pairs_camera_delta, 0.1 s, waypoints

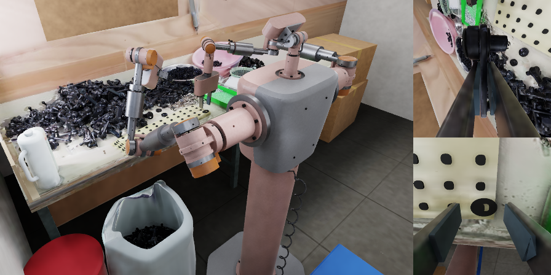R -9 -171 1456, -8 79 60, 68 -40 61, 46. L -201 -267 1274, 21 7 98, -29 96 -1, 6. Camera 740, 0 -83 -56

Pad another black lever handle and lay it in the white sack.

R: position x=+2 y=+7 z=+5 rotation rx=+0.3 ry=+0.6 rz=+0.1 | L: position x=+3 y=-3 z=-1 rotation rx=+0.2 ry=+0.2 rz=+0.2 grip=-6
